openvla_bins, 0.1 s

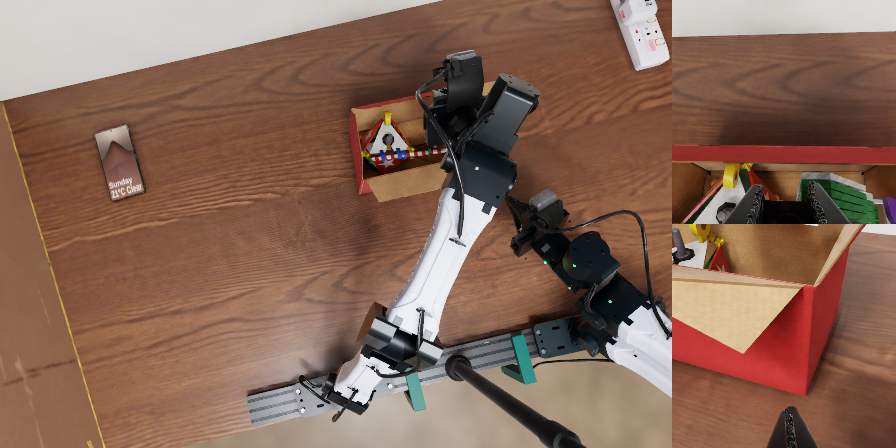R 327 -41 893, -50 -73 47, 84 -53 7, 0. L 173 -207 782, -16 -63 76, 98 -20 4, 18. Camera 1043, 0 -13 -99

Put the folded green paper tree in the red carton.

129 128 129 128 129 129 0 129 128 130 128 127 128 0
